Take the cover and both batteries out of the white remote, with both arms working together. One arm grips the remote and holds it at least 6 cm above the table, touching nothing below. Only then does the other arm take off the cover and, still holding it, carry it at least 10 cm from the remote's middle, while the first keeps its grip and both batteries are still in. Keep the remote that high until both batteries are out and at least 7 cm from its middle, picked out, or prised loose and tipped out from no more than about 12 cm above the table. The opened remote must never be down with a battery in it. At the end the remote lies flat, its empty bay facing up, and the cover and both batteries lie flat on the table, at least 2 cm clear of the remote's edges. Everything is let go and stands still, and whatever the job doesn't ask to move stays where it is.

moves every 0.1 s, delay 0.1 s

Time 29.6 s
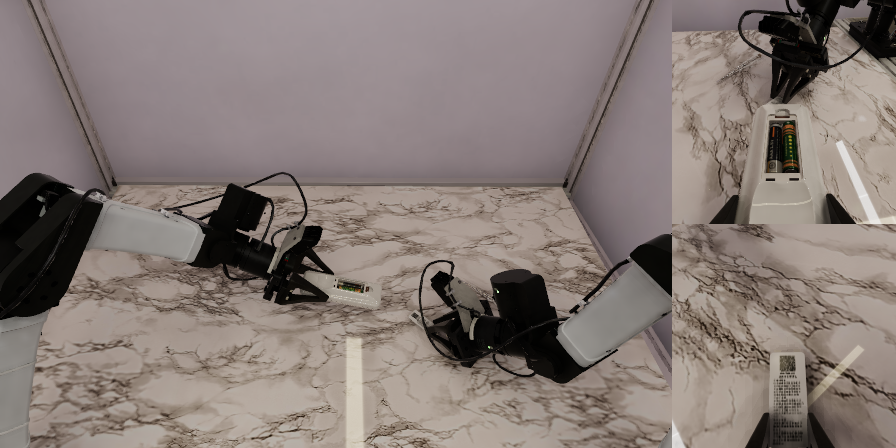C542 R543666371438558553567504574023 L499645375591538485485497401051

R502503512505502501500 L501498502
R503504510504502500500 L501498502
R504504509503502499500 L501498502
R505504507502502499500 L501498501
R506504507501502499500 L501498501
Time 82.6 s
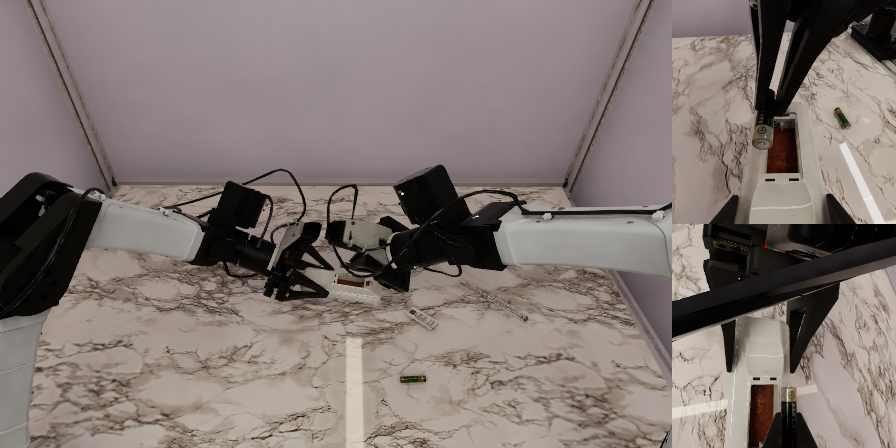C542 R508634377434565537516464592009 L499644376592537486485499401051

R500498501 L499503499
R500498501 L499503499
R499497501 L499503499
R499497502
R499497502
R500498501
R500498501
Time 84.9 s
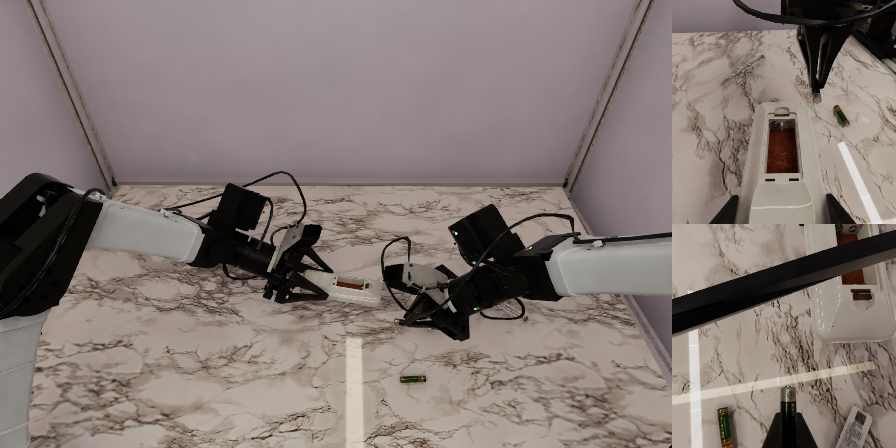C542 R530650361436575517518494598009 L499645376591538486486498401051

R512542490492497501493 L499529501
R506531491495496501493 L499530500
R501525494498496502493 L499542501499500500490
R497521497500496502493 L499548501
R497518497500497502493 L500538502
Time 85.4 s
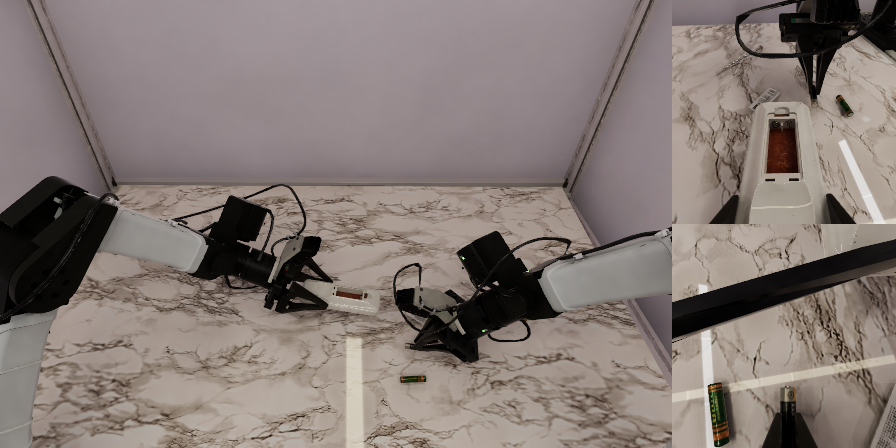C542 R535663359436576511518501598009 L499652376592538486486498401051

R499513495 L500536501
R499506496 L500531501500500498490
R499502496 L500528502
R500503495 L499531501
R501504494498498500493 L499523500
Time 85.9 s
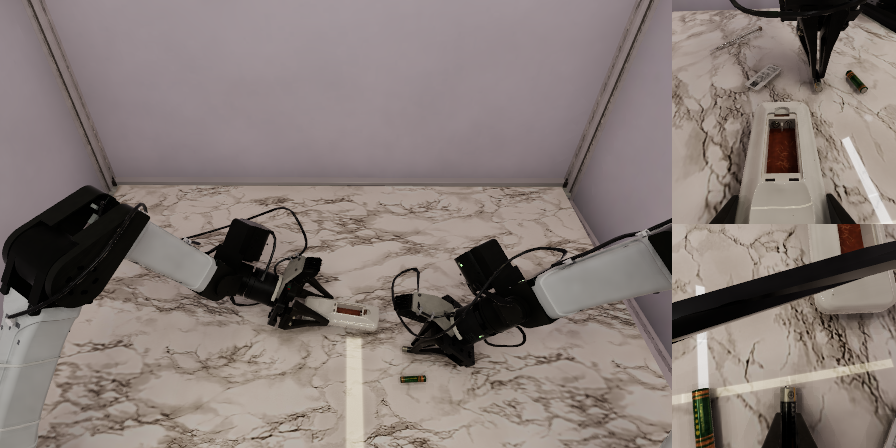C542 R534666360435575512517500598009 L499664376592537487486499401051

R501504494498498500493 L499514500
R501505494 L499509500
R501503496 L498509499
R501502498499500499517 L498510498498501500526
R501502498499500499517 L498510498498501501526
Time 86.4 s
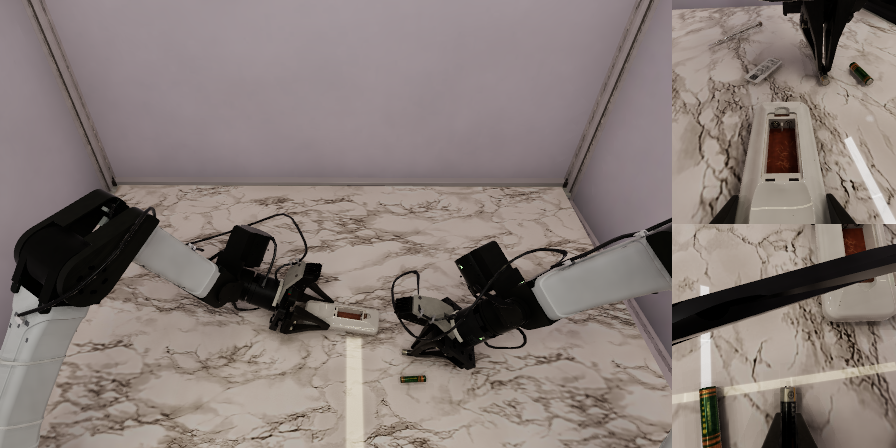C542 R534667358434575510515501599009 L499666376592536487486500401051

R501501499499500499515 L498508498498501501525
R501499499 L498502498
R502486499 L491488499
R504474499 L485477500
R512459499 L473464501
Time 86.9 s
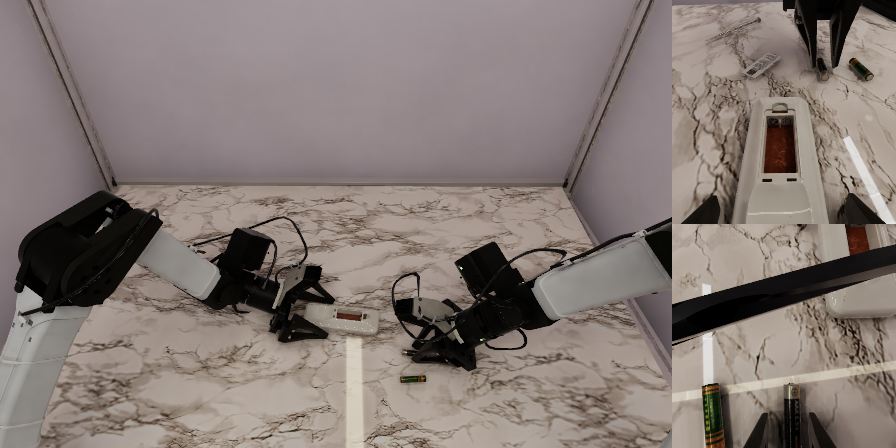C542 R535668357435576508515503599024 L499668376592537486485499401076

R519444502 L462453504
R525436503503500502500 L454442505
R530438499 L452441504502502498500
R521457495 L465458497500503499500
R511474493 L481475492499504499500
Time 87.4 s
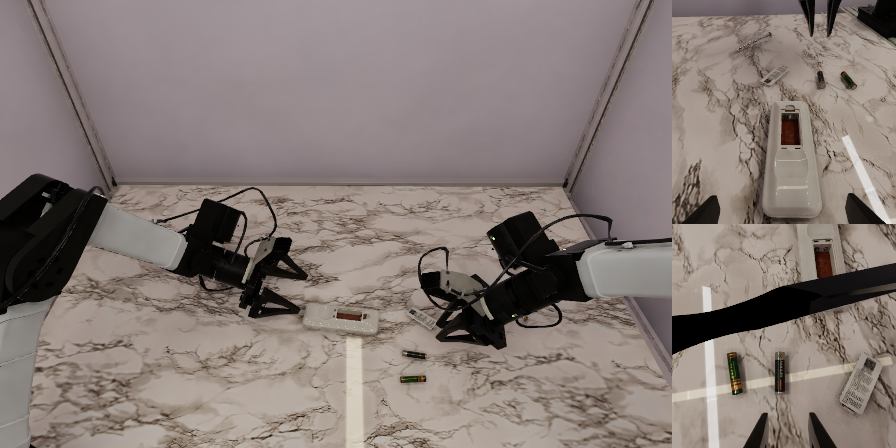C542 R544651358435575511518501598024 L485654380592537489488499401076

R502488492498497500500 L494486491499504500500
R499491496 L499487493501504499500
R498489500 L500485496502503498500
R497488502 L501484497503503498500
R496488503503499501500 L501484499503502498500
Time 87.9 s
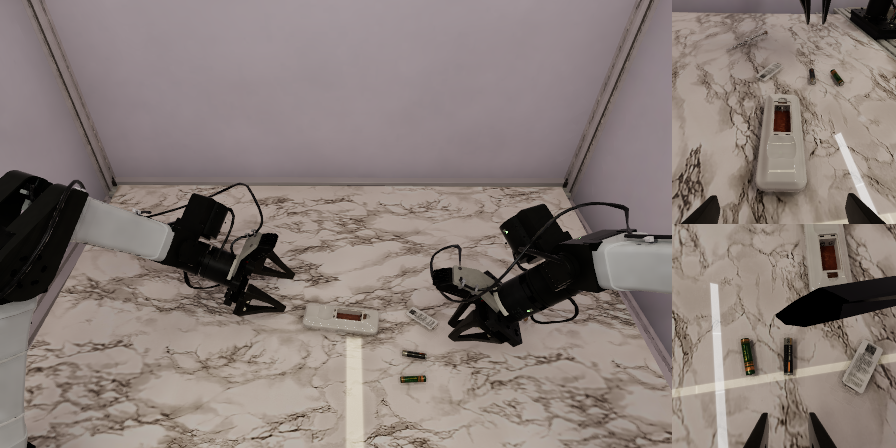C542 R547649356436576508516504599024 L481653379592538486487495401076

R497490503503500501500 L502484501503502498500
R498493502 L502487502503501498500
R499496500 L502493502
hold
L500502500
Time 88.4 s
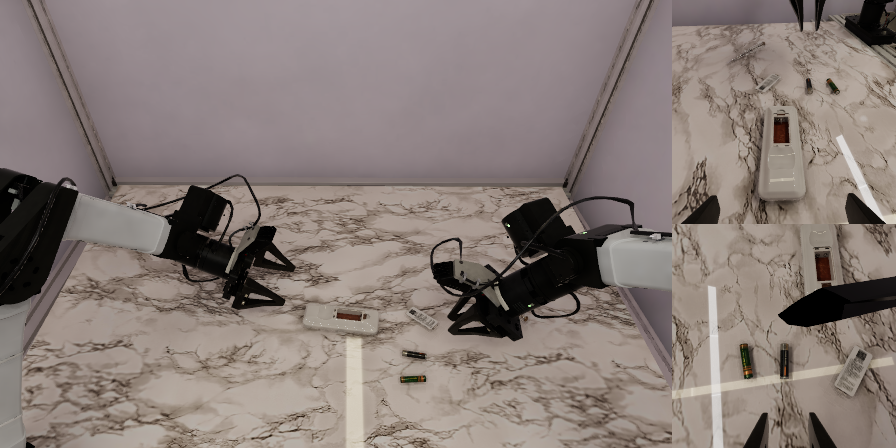C542 R546646357435575509516502599024 L481648379592536485485498401076

L500503500
L500503500
L500503500
L500503500
L500503500
L500503500
L500503500
L500502500
L500503500
L500503500
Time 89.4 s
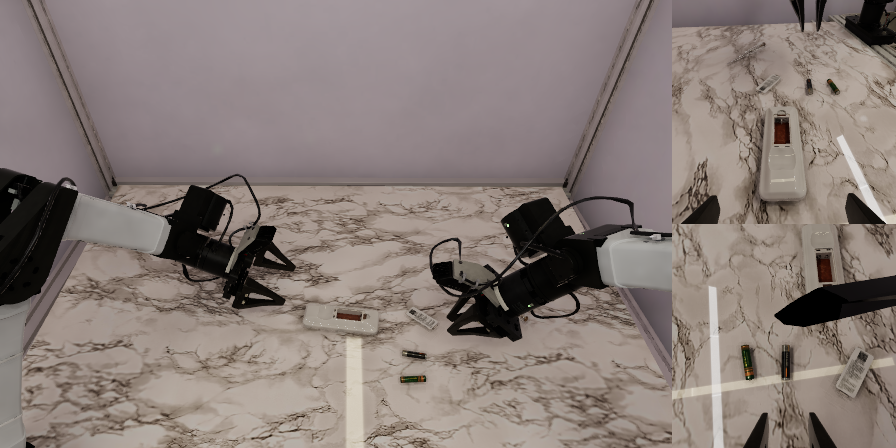C542 R546646357435575509516502599024 L481648379592536486485499401076

L500503500
L500503499
L499503499
L499503499
L499503499
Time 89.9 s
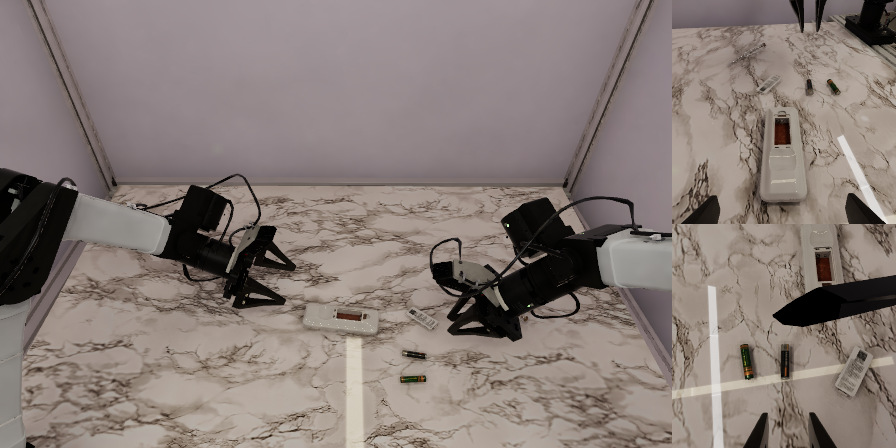C542 R546646357435576509516502599024 L482648379592536486485499401076

L499503500
L499503499
L499503499
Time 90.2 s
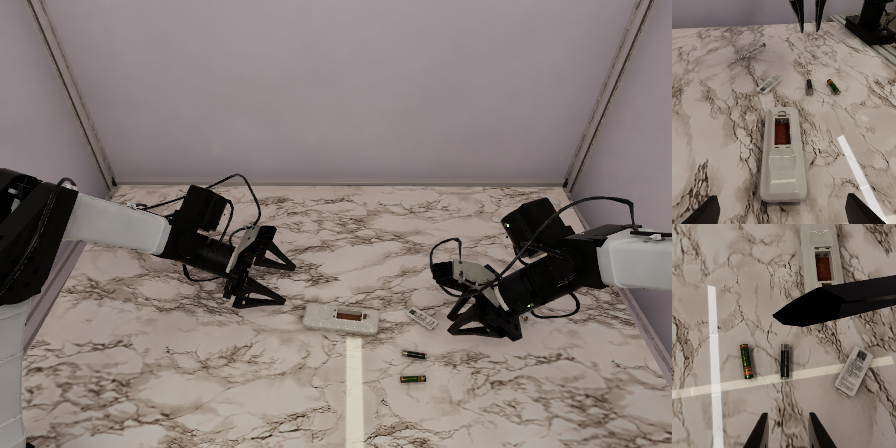C542 R546646357435576509516502599024 L482648379592536486485499401076

done
